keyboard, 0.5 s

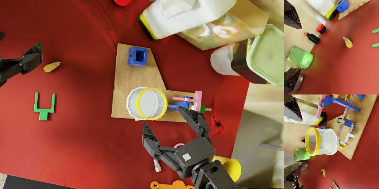R 311 674 -34, -24 70 67, -94 1 -34, 92. L 8 751 137, 56 58 59, -82 49 30, 88. Camera 868, 37 93 1, 93 -37 0

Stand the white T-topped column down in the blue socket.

L> a72 f26 w17 k11 q17 j10
